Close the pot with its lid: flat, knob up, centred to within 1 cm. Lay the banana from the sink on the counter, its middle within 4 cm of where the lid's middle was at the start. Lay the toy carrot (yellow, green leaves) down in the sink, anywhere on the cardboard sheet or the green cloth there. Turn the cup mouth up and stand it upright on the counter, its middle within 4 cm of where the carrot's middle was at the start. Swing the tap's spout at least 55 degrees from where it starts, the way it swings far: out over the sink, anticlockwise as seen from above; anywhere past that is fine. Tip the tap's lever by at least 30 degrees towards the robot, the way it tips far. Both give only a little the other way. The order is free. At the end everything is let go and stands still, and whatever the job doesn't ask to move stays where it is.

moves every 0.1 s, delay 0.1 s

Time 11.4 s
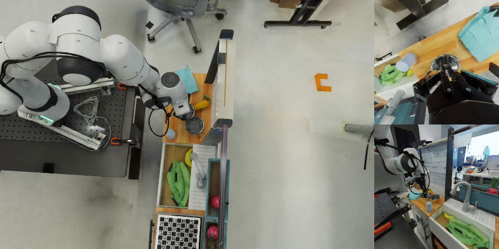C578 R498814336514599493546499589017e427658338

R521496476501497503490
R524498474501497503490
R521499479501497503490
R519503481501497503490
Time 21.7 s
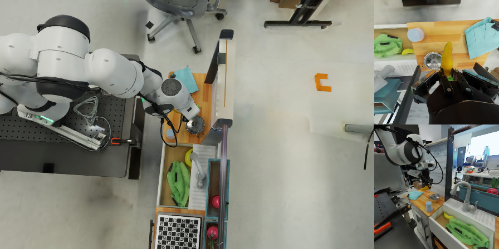C578 R505800332521598501510496599026e423649324

R476492453499521501490
R478494452499521501490
R480494452499520500490
R485492464500516499490
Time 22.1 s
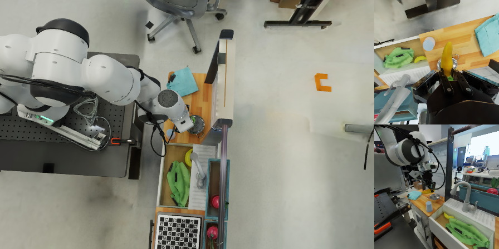C578 R499801318517599498528498596026e422648321

R486493464500516499490
R486495461500517498490
R484498456499519498490
R487497464499515498490
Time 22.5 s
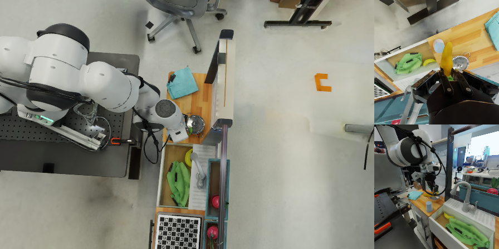C578 R494803306514599495543498590026e421648317

R488500463499515498490
R489502461499517498490
R489505455498519498490
R492504463498515498490
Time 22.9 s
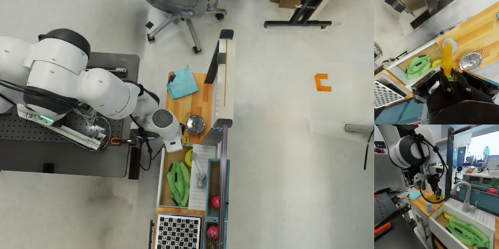C578 R489805295512599493555500583026e421648315

R494506462497515498490
R497508459497517497490
R498510453496519497490
R501508461496515497490
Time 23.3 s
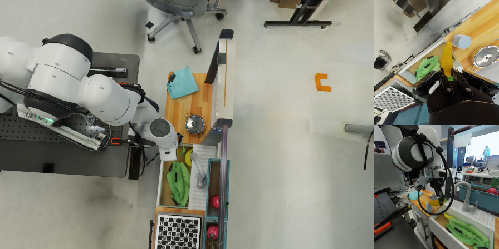C578 R485808285509599490566502575026e421651313

R502510459495515498490
R502512457494516498490
R502515452493518499490
R503511462494514499490
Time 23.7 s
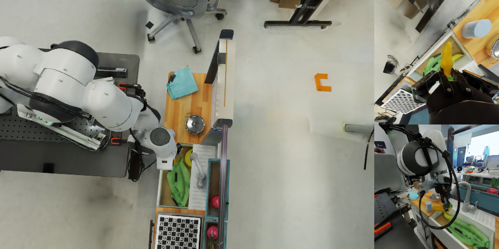C578 R482812274506599486576505565026e423655311

R505514462493514500490
R506516460492516500490
R506518455491517501490
R508522453489518502490
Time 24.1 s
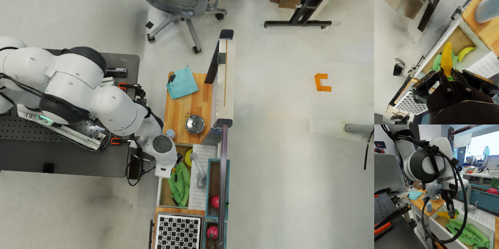C578 R481817264502598480584509554026e426662312

R509524451488518502490
R511524452488517502490
R512526452487516501490
R513526453488515501490
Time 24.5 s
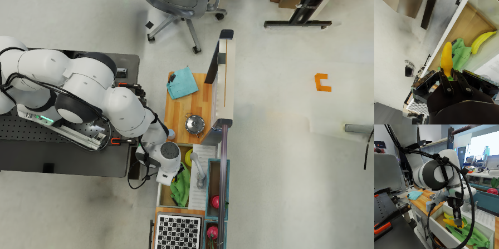C578 R480825253494596473591517539025e430673314

R512524455488514501490
R513516464490510500490
R513514471492507499490
R512512478494505498490
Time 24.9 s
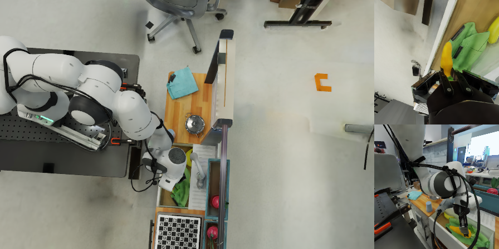C578 R480833244487593467594522527025e433685315

R510511480495504498490
R509507482496503498490
R508506482496503498490
R508504483496503498490
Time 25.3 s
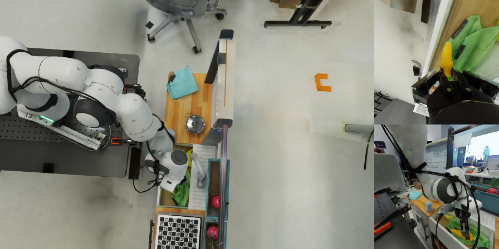C578 R480839242486593465594523525025e433692315

R508503483497503497490
R508503484497502497490
R507503484497502497490
R506503485497502498490
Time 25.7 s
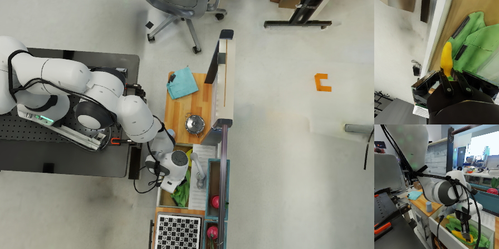C578 R481841241486593465594524524025e433695314

R506502486497502498490
R506500487497502498490
R505499488497502498490
R505499489497502498490
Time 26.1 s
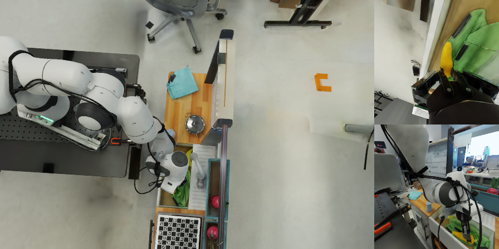C578 R481842240486592465594523525025e432696314

R505499489497503498490
R504498490498502498490
R503498492
R503498495
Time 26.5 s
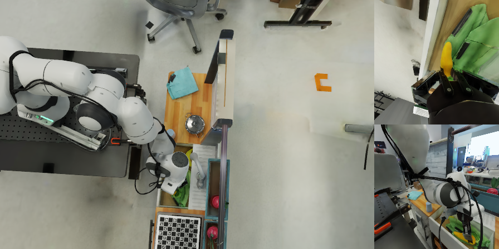C578 R481842238486592463595523523025e432697314

R502497497
R502497499
R501498500
R500498501
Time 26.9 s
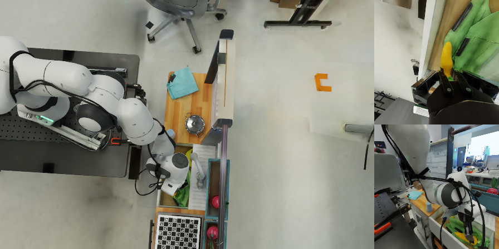C578 R482842237487592463595522522025e432698313

R500498501
hold
hold
hold
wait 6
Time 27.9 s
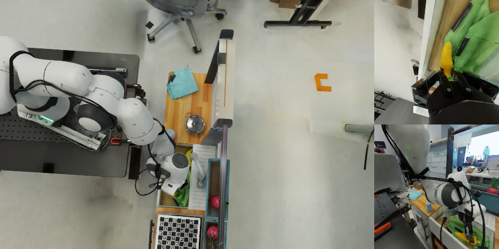C578 R482842237487592463595522522025e432698313

hold
hold
hold
R498500501
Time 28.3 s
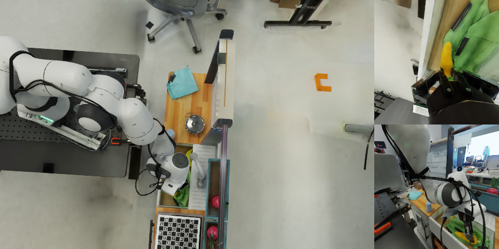C578 R483842237487592463595522522025e432698313

R498500501
R498500501
R498500501
hold
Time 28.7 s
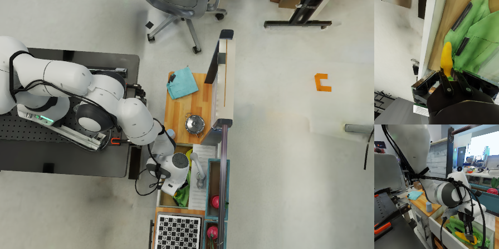C578 R482842237487592463595522522025e432698313

hold
hold
hold
hold
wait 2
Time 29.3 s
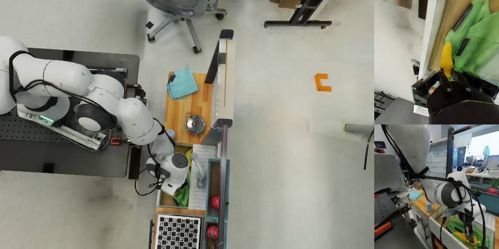C578 R482842237487592463595522522025e432697313

hold
hold
hold
hold
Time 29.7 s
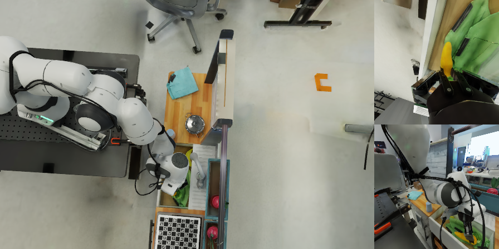C578 R482842237487592463595522522025e432697313

hold
R501500500500500500527
R501500500500500500527
R501500500500500500527
R501500500500500500519
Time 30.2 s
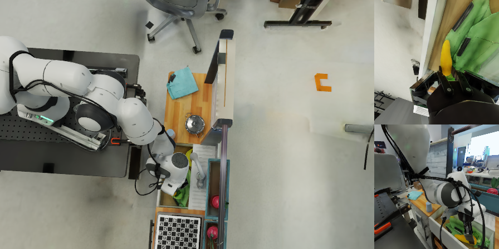C578 R482842237487592463595522522038e432697313

R501500500500500500510
hold
hold
hold
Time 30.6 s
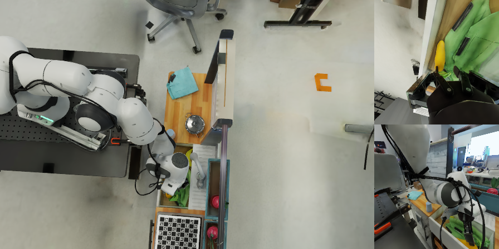C578 R482842237487592463595522522053e432697313

hold
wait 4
R501486504501501499500
R502471507502501498500
R505457508505504497500
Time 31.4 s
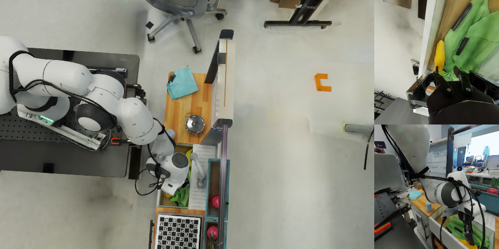C578 R483841237488592463595522522053e432696313

R505448509508505495500
R506452504514508493500
R506460498519509492500
R505469492523511491493
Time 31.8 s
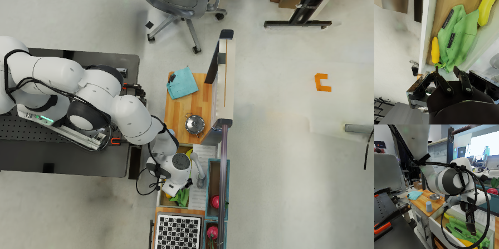C578 R487830238491594467597515519053e432686312

R507474487524511491493
R510478487524511490493
R515481488524511490500
R518484492523511489500
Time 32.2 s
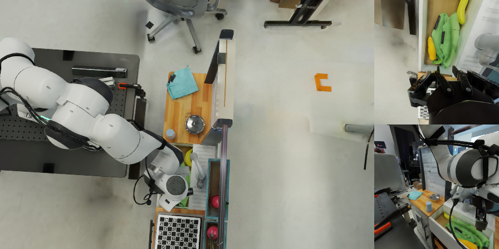C578 R490819233500599490600501507044e424676295

R520487494523511488500
R520489497522511487500
R520490499521511486500
R520492502520512485495
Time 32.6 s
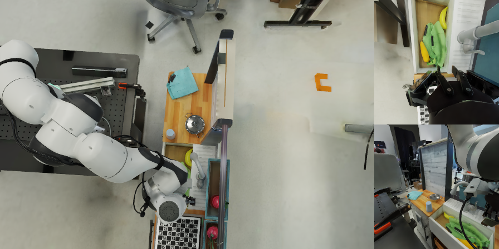C578 R495813231511599507599490496043e418675285

R520495504519512485495
R520498508518513484500
R520500510517514483500
R519502512516514483500
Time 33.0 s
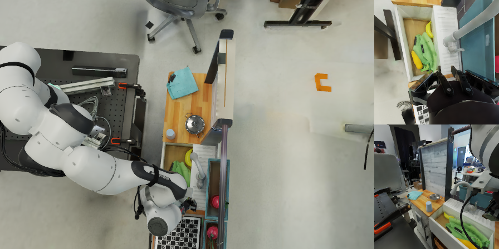C578 R501807231530593523594475478038e411675276

R518504512515515483500
R519508512512514484500
R518511512510513487500
R517514511507511490500
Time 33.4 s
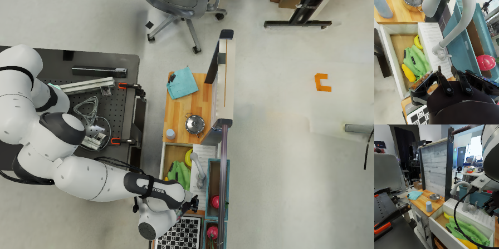C578 R508804235548583530586465462038e406676271

R510515508505508494500
R508516506503505496500
R507517503501504498500
R508517501501503498500
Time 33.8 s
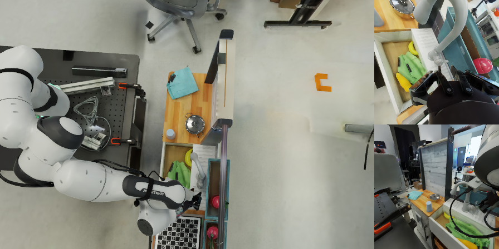C578 R512805238554578532581462456038e405679270

R509517500501503499500
R510518499500503499500
R511519500500503499500
R510520500501503499500
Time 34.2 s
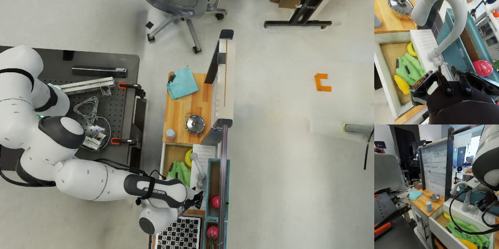C578 R514805239555578532581461456038e405680270

R508519498501504500500
R505518497501504500500
R503517496501504500500
R502516495501504500500
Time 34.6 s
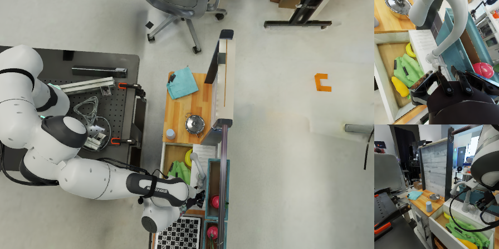C578 R516806240555577532581460457038e406681271

R501516496501504500500
R501516496501504500500
R501515497500503500500
R501512497
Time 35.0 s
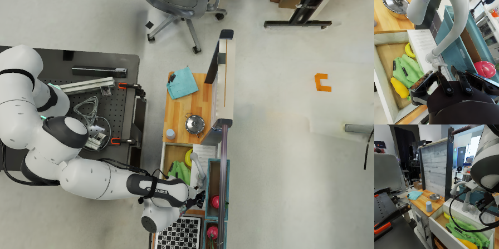C578 R516807240556577532580461454038e407683271

R501506497
R501501498
R500498498
R499497499
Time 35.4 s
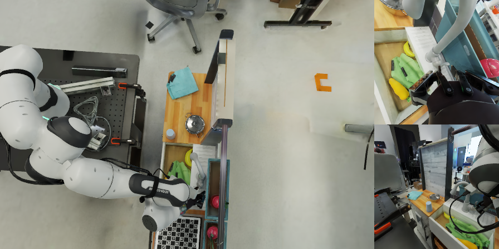C578 R517810239556577530579461453038e408685271

R498498500
R497499501
R497499502
R498499502
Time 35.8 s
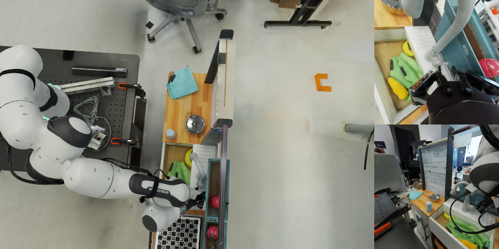C578 R517810239556577530579460454038e408685272

R498499502
R498499502
R498499502
R498499502
R498499502
R498499502
R498499501
R498498501
R498498500
R499498500
R499498500
hold
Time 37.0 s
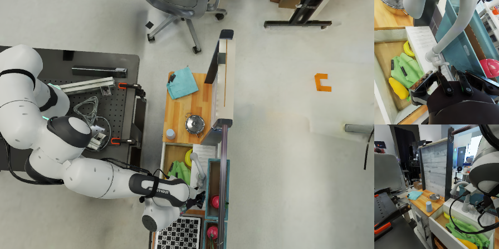C578 R517810239556577530579460454038e408685271

hold
hold
hold
hold
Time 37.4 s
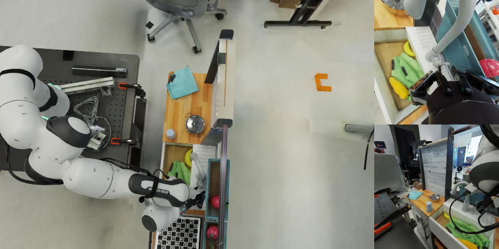C578 R516810239556577530579460454038e407685271

R501500505
R501501510
R502501515
R503500518
R504500519
R503499519
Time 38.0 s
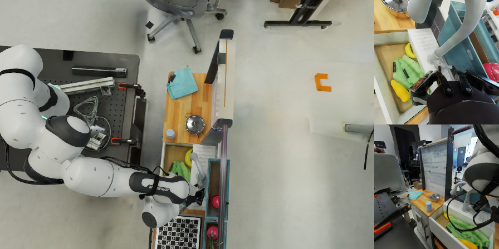C578 R516810242556577531580461454038e408684272

R503499514
R502499509
R495500506
R488501505
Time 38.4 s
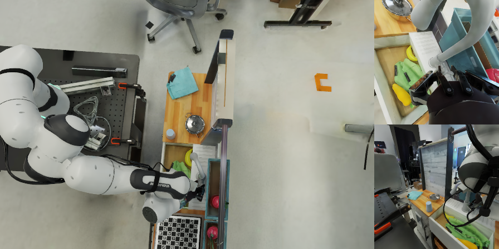C578 R516810247556577531580461454038e408682272

R488501504
R486502505
R486501504
R487501505
